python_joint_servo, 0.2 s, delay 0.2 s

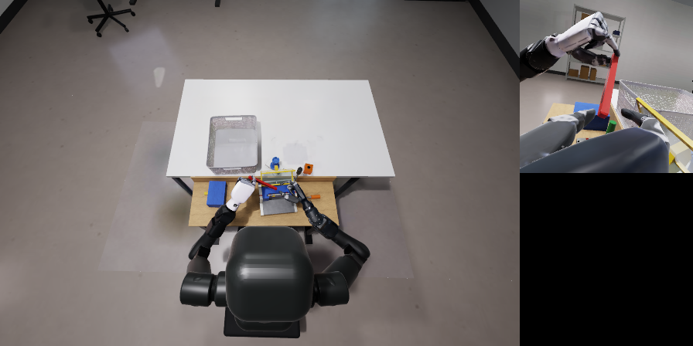R joints -22 -40 43 -21 32 8 -23, 406 -92 169, 16 99 5, 97 -17 20, 30, tips -17 95 166, -19 143 180, -22 93 113, -40 97 114, -58 100 109. L joints -20 18 -23 -26 105 -5 2, 440 51 226, 93 -15 -33, 16 -65 75, 11, tips -11 114 154, -11 152 162, 3 107 105, 22 112 108, 41 115 108. Camera 80 18 1116, 40 -1 -92, 0 -100 1
right.servo_j([-0.387, -0.702, 0.743, -0.371, 0.562, 0.138, -0.401])
right.gripper.move(0.030)
right.move_thumb(-0.017, 0.095, 0.166)
right.move_index(-0.019, 0.143, 0.180)
right.move_middle(-0.022, 0.093, 0.113)
right.move_ring(-0.040, 0.097, 0.114)
right.move_little(-0.058, 0.100, 0.109)
left.servo_j([-0.354, 0.309, -0.406, -0.454, 1.835, -0.090, 0.031])
left.gripper.move(0.011)
left.move_thumb(-0.011, 0.114, 0.154)
left.move_index(-0.011, 0.152, 0.162)
left.move_middle(0.003, 0.107, 0.105)
left.move_ring(0.022, 0.112, 0.108)
left.move_little(0.041, 0.115, 0.108)

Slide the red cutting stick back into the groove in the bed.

right.servo_j([-0.385, -0.704, 0.740, -0.371, 0.560, 0.131, -0.404])
right.gripper.move(0.036)
right.move_thumb(-0.017, 0.096, 0.166)
right.move_index(-0.019, 0.143, 0.179)
left.servo_j([-0.425, 0.378, -0.479, -0.498, 2.040, -0.130, 0.128])
left.gripper.move(0.000)
left.move_thumb(-0.011, 0.113, 0.154)
